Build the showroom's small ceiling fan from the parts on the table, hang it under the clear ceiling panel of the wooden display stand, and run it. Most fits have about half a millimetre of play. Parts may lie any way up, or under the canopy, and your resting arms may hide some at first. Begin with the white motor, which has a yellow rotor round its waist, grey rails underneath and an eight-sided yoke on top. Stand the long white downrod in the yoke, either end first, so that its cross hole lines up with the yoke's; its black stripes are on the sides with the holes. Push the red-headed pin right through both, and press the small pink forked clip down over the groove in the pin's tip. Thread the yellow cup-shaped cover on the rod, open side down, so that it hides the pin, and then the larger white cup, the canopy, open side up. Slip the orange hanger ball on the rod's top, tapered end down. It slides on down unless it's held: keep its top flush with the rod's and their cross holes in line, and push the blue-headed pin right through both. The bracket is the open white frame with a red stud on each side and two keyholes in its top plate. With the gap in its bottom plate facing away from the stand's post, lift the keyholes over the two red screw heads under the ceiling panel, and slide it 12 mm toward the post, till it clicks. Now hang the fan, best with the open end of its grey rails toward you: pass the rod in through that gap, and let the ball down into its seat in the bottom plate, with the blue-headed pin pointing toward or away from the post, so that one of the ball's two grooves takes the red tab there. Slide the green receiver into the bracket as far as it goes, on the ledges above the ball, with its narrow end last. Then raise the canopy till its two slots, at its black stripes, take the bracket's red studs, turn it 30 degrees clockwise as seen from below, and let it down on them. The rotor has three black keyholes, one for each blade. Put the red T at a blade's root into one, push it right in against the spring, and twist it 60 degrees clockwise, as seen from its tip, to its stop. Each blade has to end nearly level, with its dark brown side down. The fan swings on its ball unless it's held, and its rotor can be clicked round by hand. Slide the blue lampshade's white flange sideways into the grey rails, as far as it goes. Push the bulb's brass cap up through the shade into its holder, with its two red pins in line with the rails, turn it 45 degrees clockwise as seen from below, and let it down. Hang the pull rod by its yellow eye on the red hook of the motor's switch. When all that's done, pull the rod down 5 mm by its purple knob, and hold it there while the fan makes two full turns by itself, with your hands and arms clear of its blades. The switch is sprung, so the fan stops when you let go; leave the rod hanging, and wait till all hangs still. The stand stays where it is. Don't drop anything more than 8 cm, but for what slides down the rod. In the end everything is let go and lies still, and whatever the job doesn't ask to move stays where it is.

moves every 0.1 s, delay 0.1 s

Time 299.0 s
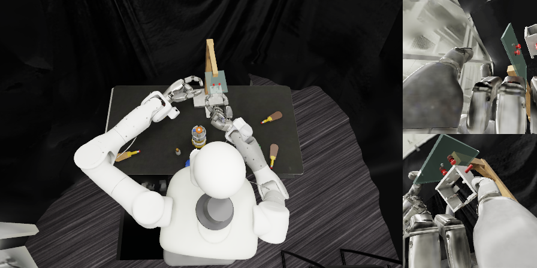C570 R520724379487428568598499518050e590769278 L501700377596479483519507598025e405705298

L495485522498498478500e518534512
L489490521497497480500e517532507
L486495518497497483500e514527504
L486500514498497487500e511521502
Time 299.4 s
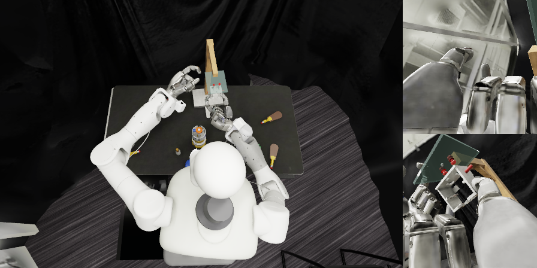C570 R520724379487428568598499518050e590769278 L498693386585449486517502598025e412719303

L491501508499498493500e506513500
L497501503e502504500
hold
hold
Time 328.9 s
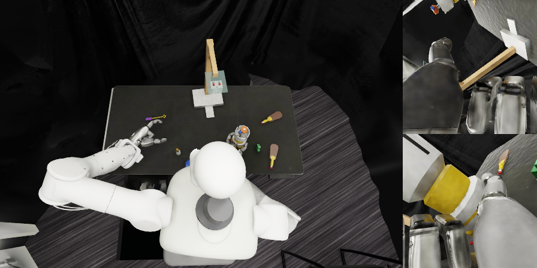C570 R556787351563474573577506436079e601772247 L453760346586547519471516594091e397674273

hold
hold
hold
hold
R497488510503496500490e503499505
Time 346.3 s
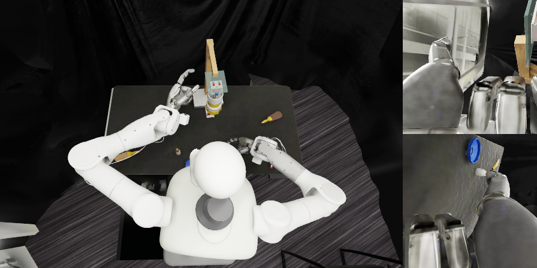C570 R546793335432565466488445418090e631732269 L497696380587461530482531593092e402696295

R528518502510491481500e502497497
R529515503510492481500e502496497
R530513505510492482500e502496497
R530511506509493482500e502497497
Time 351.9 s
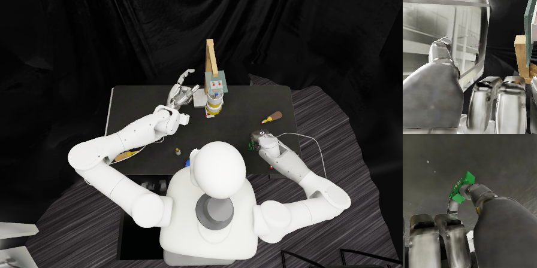C570 R575795348498600495496495400012e633730266 L497696380587461530482531593092e402696295

R491494502499501505491e499501503
R499499501
hold
hold
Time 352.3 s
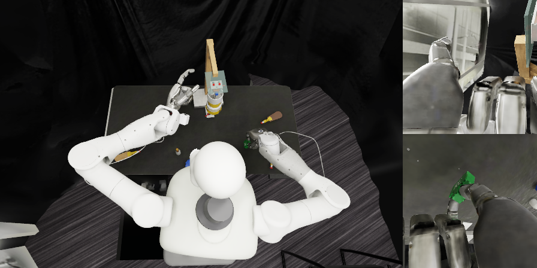C570 R571792349490599493495493400012e632730267 L497696380587461530482531593092e402696295

hold
R499499500e500500500
R496499499500500501491e500500500
R493499498499500503491e500500501
R490498497498499505491e500501501
R486497495497499507491e499501501
R483496493496500508491e499501501
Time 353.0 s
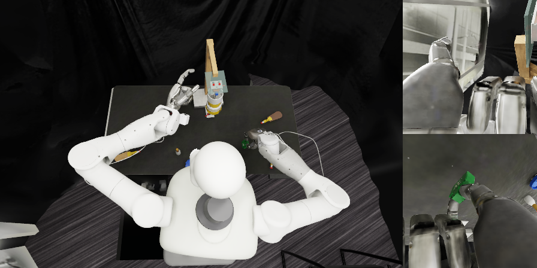C570 R568791348484598491496491401012e632730267 L497696380587461530482531593092e402696295

R480494493496500509491e499501501
R477492492496500511491e499501501
R475490491495499513491e499501501
R474489491495499514491e499501502
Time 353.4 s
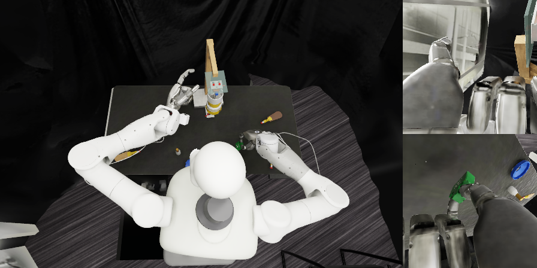C570 R559789344469594484498483401012e632730268 L497696380587461530482531593092e402696295

R472486490494500514491e499502502
R470483489493500515491e499502502
R470480489493500517491e499502502
R469477489493500518491e499502502
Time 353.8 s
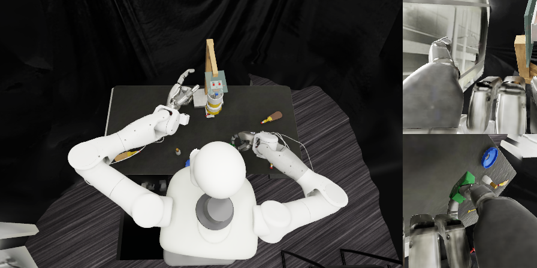C570 R546782339449582475504473404012e631731269 L497696380587461530482531593092e402696295

R469474489492500519491e498502502
R470470489491500520491e498502502
R471467489491501520491e498502502
R473464490491501520491e498502502
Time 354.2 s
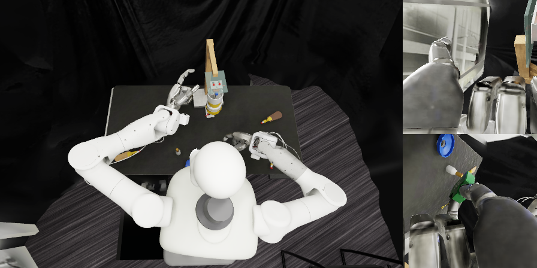C570 R533770334427559465513462408012e631732270 L497696380587461530482531593092e402696295

R475462492490501521491e498503503
R477459493489501522491e498503503
R480457494489501522491e498503503
R484456496488501521491e498503503
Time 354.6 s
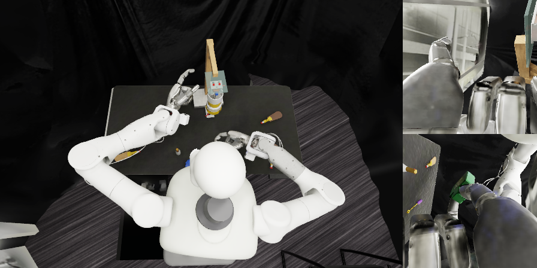C570 R522753330412526459525453415012e630733271 L497696380587461530482531593092e402696295

R487455498487502522491e498502503
R490455500487502522491e498502503
R494456503486502521491e498503503
R497456505485503522491e498503503
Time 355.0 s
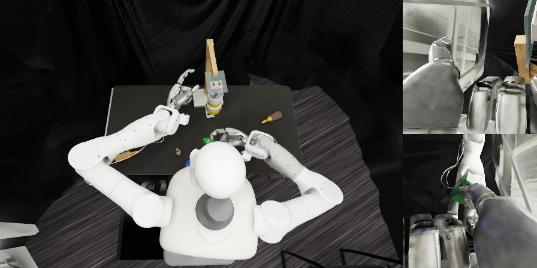C570 R517733330409486461540447426012e629734272 L497696380587461530482531593092e402696295

R500458507485503521491e498503503
R503461509484502520491e497503503
R506464511484502520491e497503503
R508467513483502520491e497503503
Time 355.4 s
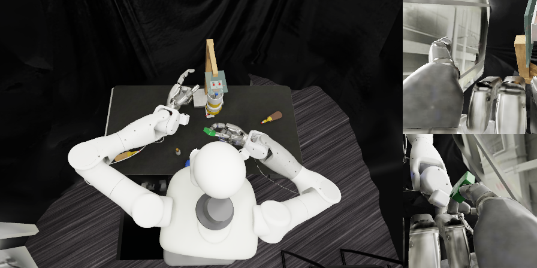C570 R517715333418450473555444438012e628735273 L497696380587461530482531593092e402696295

R509471514482502519491e497503503
R510475515482502518491e497503503
R511479517481501517491e497503503
R510483517481501516491e497503503
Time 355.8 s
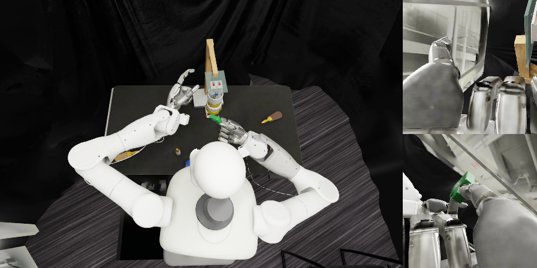C570 R521702340436424494569446452012e627737274 L497696380587461530482531593092e402696295

R510487517481501516491e497503503
R510491517481500515491e497503503
R508495516480499514491e497503503
R506499515480499513491e497503503
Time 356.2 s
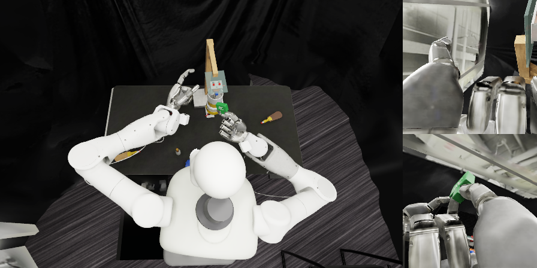C570 R525697347455413521581450468012e626738276 L497696380587461530482531593092e402696295

R505502515481498512491e497503502
R503504513481497511491e498503502
R501506511481497510491e498502502
R500508509481497509491e498502502
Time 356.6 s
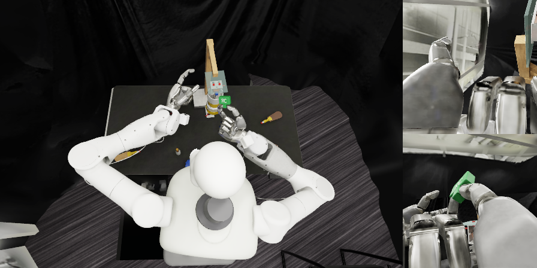C570 R526698353469417547590458485012e624739277 L497696380587461530482531593092e402696295

R498510507482496508491e498503502
R496511505483496508491e497503502
R495511504483496508491e497503502
R494511502483495507491e498502502
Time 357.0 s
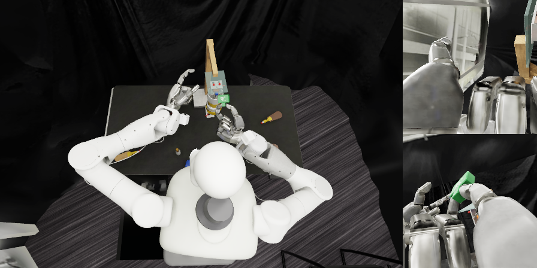C570 R525702356475430567595468501012e623740278 L497696380587461530482531593092e402696295

R492511500485494506491e498502502
R492511498486494505491e498502502
R492510497486495505491e498502501
R491509496487495505491e498502502
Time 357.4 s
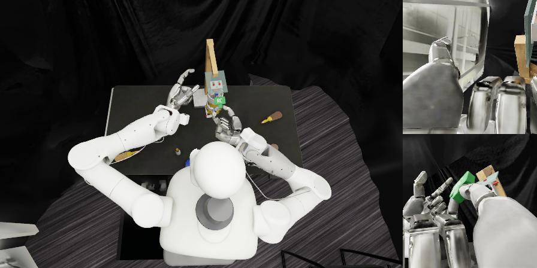C570 R522706356474446580596478516012e623741278 L497696380587461530482531593092e402696295

R491509495488494504491e498502501
R491508494490495503491e499502501
R492507494491495503491e499501501
R492506494491495503491e499501501
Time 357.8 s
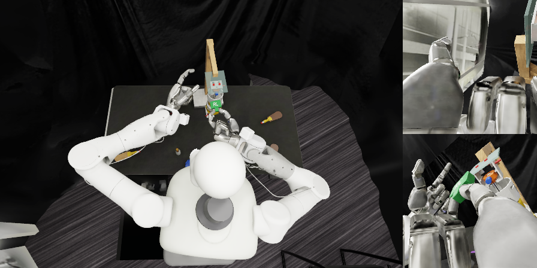C570 R519710354470459586595487527012e622742279 L497696380587461530482531593092e402696295

R493505494493496503491e499501501
R494504494494497502491e499501500
R495503495495497501491e499501501
R496502496496497501491e499501500
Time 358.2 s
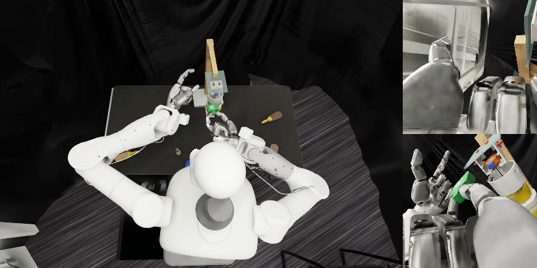C570 R516712352466468588594493534012e621742279 L497696380587461530482531593092e402696295

R497502497497498501491e499501500
R498501498e500500500
Re500500500
hold
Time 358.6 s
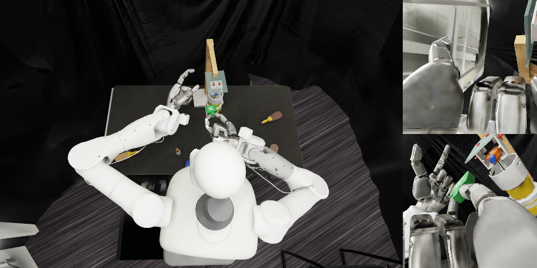C570 R515713351464471589593495536012e621743280 L497696380587461530482531593092e402696295

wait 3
R504500512499502502491e497502503
R513500539497508505491e489507511
R519500554496511506491e483509516
R515501541497508505491e486507513
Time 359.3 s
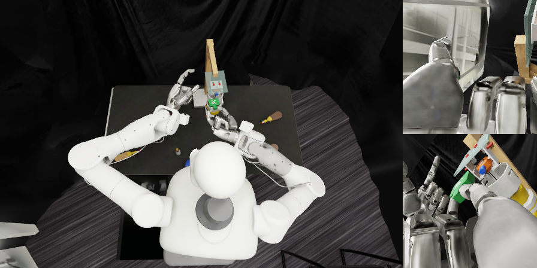C570 R519713362473472592596501529012e618744282 L497696380587461530482531593092e402696295

R505500516499503503491e494503505
R500499503
hold
hold
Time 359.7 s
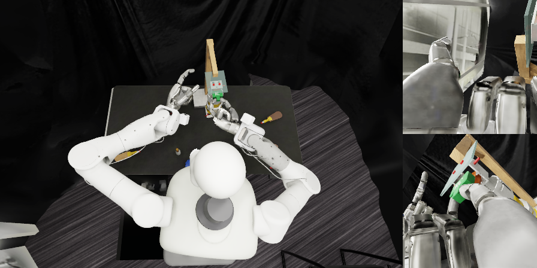C570 R521713370478473594597504524012e615746285 L497696380587461530482531593092e402696295

hold
L500500503499501499500e501500501
L500500510495502499500e502499502
L501499516490504500500e502497503
L502496519488506501500e503496503
L502495519488508501500e503495504
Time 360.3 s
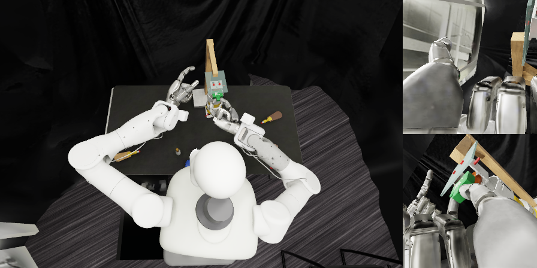C570 R521713370478473594597505524012e615746285 L497696385588464530486541590092e403695296

L501494516488508501500e503495504
L501492512489508502500e503495503
L501492507492507501500e503496502
L501495503495504500500e502498502
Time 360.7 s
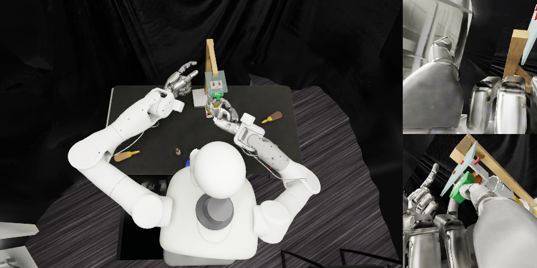C570 R521713370478473594597505524012e615746285 L496693391592471525496556583092e404693297

L501498501e501499501
hold
hold
hold
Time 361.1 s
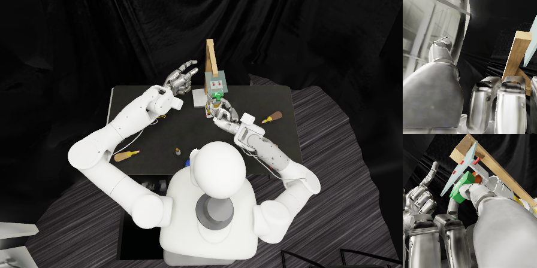C570 R521713370478473594597505524012e615746285 L497692392593471524498559581092e404692297

hold
R500499502
R500499504
R500499504
R500500503499500500491
R499500503
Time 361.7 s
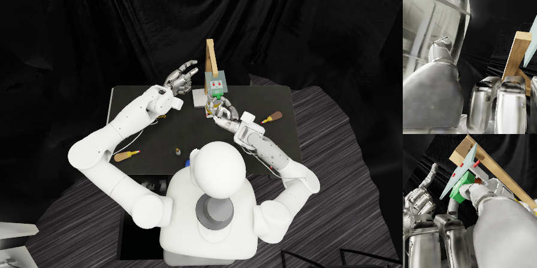C570 R521712371479473594597505523012e615746285 L497692392593471524498559581092e405692297

R499500503
R499500503
R499501503
R499501503
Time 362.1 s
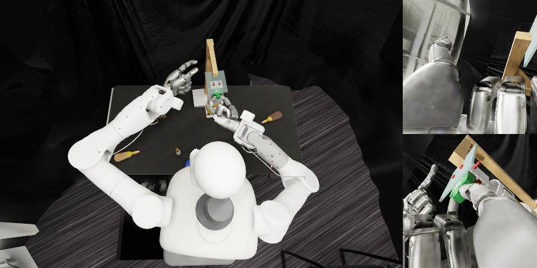C570 R521712373479474594597505523012e614746286 L497692392593471524498559581092e405692297

R500501503
R500501502
R499501502
R499501502
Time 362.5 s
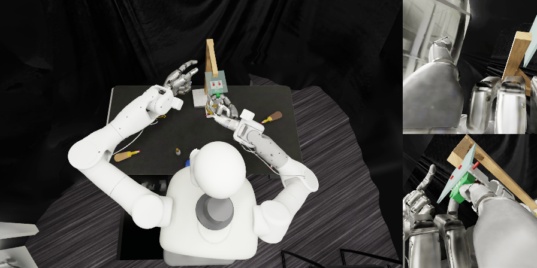C570 R521713374479474594597505523012e613746287 L497692392593471524498559581092e405692297

R499501503
R499501504
R499500503
R499500503
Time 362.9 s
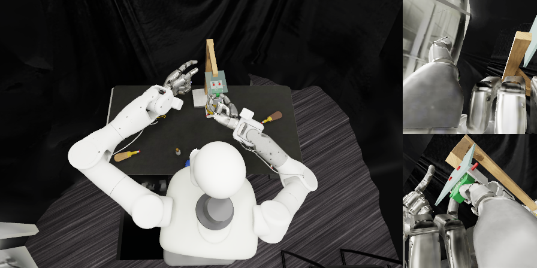C570 R521713375479474594597505523012e612746288 L497692392593471524498559581092e405692297

R499500504e495504501
R500500502e496504500
R499500502
R499500504
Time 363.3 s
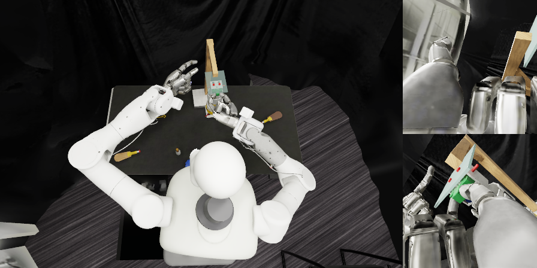C570 R520713377479474594597505523012e611747288 L497692392593471524498559581092e405692297

R500500502
R500500502
R499501503
R499500502
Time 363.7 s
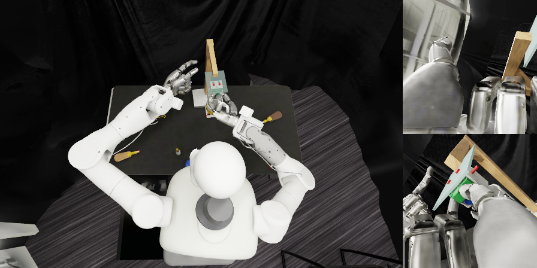C570 R520713378479474594597505523012e611747289 L497692392593471524498559581092e405692297

R499500502
R499501503
R499500502
R500500502
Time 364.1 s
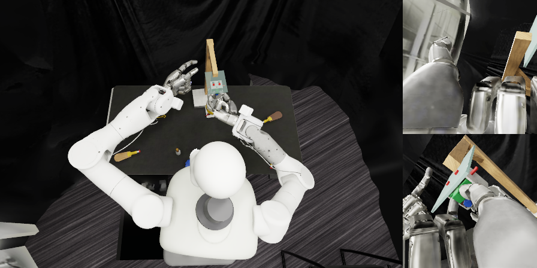C570 R520713379479474594597505523012e610747290 L497692392593471524498559581092e405692297

R500500504
R499500502
hold
hold
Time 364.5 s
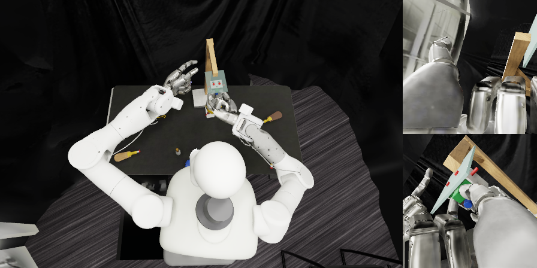C570 R520713380479473594597505524012e610746290 L497692392593471524498559581092e405692297

hold
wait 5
R500501500500500500515
R500501500500500500515
R500500500500500500510
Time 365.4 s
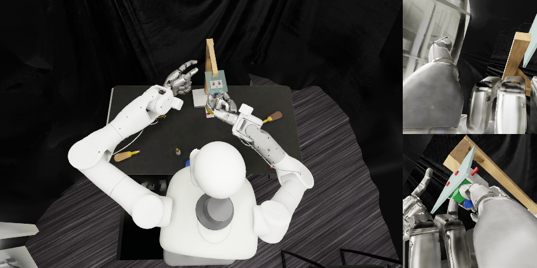C570 R520713380479473594597505524016e609746290 L497692392593471524498559581092e405692297

hold
hold
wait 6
R500501495
R500501489
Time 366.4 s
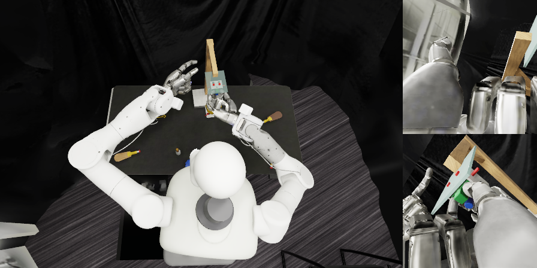C570 R520713380478473594597505524021e610747290 L497692392593471524498559581092e405692297

R500500487
R500500486
R501500486
R501500487
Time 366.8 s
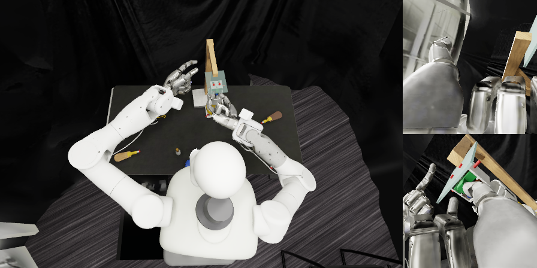C570 R520713374479473594597505524021e612747287 L497692392593471524498559581092e405692297

R499505492502505500512
R497511497504510499512
R496509498503507499506
R496509500503507499522
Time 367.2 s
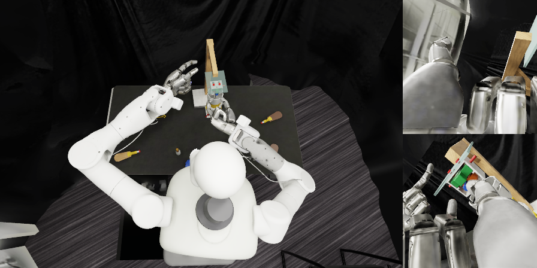C570 R519716371487470595599503515032e611750285 L497692392593471524498559581092e405692297

R496511501505511499521
R495512501505511499510
R495512502504510499521
R495512502504510499520
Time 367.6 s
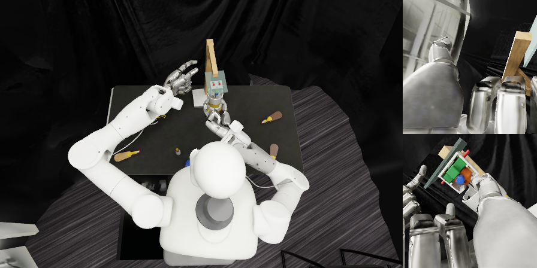C570 R518721372501464593600501499057e606754286 L497692392593471524498559581092e405692297

R496512501504510499510
R497507500503506500500
R497506501503505500518
R497507501503507499517
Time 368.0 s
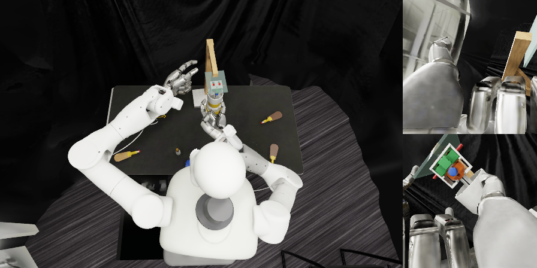C570 R516725373512459590599500486076e601757287 L497692392593471524498559581092e405692297

R496508501503507499508
R497507501503506500500
R498506500502505500500
R498505501502505499505
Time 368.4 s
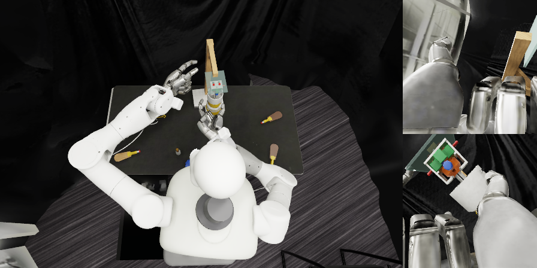C570 R515728373521455586597500476087e596760287 L497692392593471524498559581092e405692297

R498505501502504499505
R498504500502504500500
R498504501502504500500
R498504501501503500500
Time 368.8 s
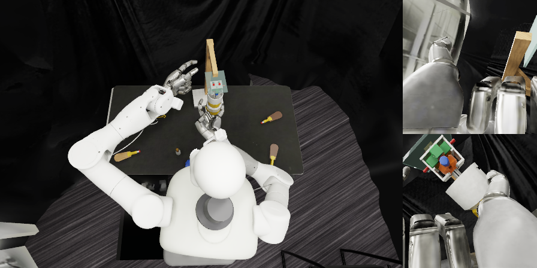C570 R515731374527452583595500469091e593761288 L497692392593471524498559581092e405692297

R498504500501503500500
R498503500502503500500
R498503501502503500500e489508495
R499502500e490509494
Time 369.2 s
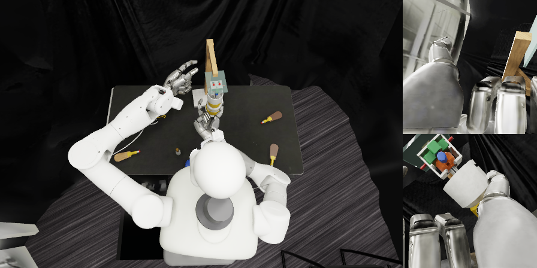C570 R514732374531450581593501465091e590763288 L497692392593471524498559581092e405692297

R499501501
R501499503
R501500504
R501500504
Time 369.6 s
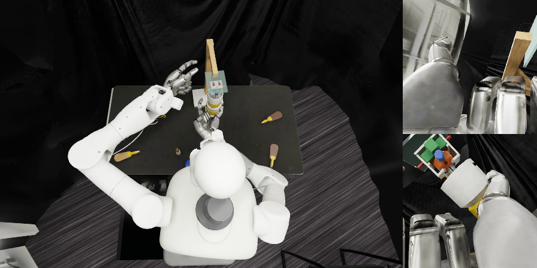C570 R514733375532450580593501464091e588765286 L497692392593471524498559581092e405692297

R501499503e495505496
R500499502e494506495
hold
hold
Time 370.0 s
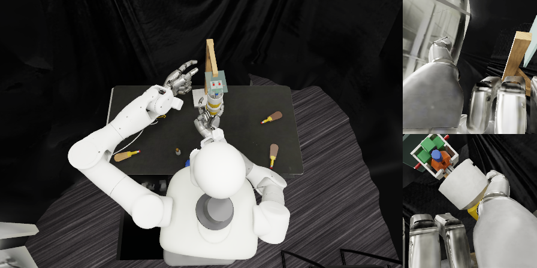C570 R515733376532450580593501464091e587766285 L497692392593471524498559581092e405692297

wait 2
R501499503500501499500
R503499506
R503500506
R503500505
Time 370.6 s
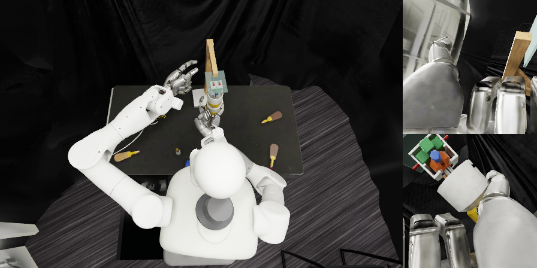C570 R515733378532449580593500463091e586765286 L497692392593471524498559581092e405692297

R503500505499500500500
R502500505e494504497
R502499504e493505496
R501500503
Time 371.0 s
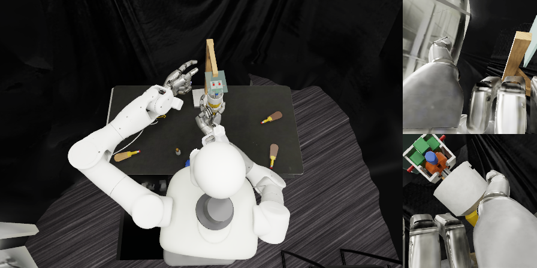C570 R516733380532450580593500463091e586766286 L497692392593471524498559581092e405692297

R501500503500501500500
R501500503
R502500504
R503500504
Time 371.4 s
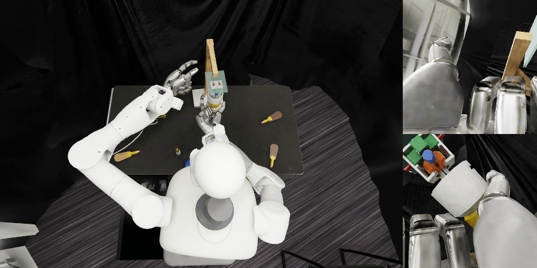C570 R517733381533450580593499462091e585766285 L497692392593471524498559581092e405692297

R502499503
R501500503e495504496
R501500503499500500492e494505496
R501500502499500500492
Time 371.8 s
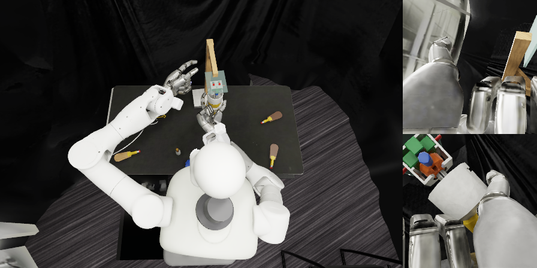C570 R518733383533450580592499462090e584767285 L497692392593471524498559581092e405692297

R502500502500500500488
R501500503500500500491
R500500502500500500460
R500500500500500500460
